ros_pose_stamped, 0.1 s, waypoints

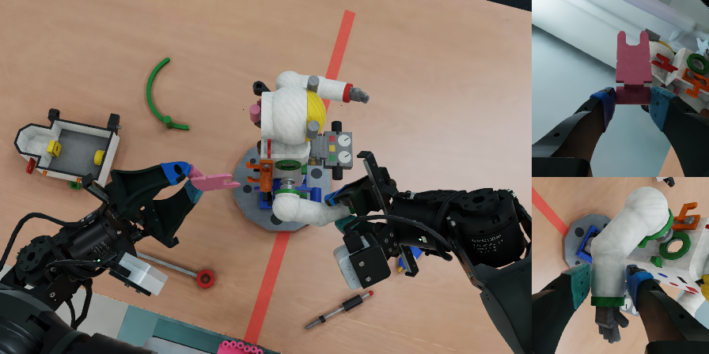R 259 -71 233, 9 70 -71, 52 57 63, 26. L 229 101 297, 69 -67 28, -8 -45 -89, 25. Camera 60 -38 912, 30 9 -95, 28 -96 0
right_pose: {position: {x: 0.2589, y: -0.0714, z: 0.2329}, orientation: {x: -0.266, y: -0.885, z: -0.378, w: 0.064}}
right_gripper: {position: 0.0261}
left_pose: {position: {x: 0.2290, y: 0.1013, z: 0.2968}, orientation: {x: -0.339, y: 0.497, z: -0.782, w: 0.162}}
left_gripper: {position: 0.0249}

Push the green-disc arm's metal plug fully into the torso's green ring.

right_pose: {position: {x: 0.2632, y: -0.0688, z: 0.2353}, orientation: {x: -0.264, y: -0.884, z: -0.380, w: 0.065}}
right_gripper: {position: 0.0000}
left_pose: {position: {x: 0.2287, y: 0.1016, z: 0.2965}, orientation: {x: -0.341, y: 0.499, z: -0.781, w: 0.158}}
left_gripper: {position: 0.0000}
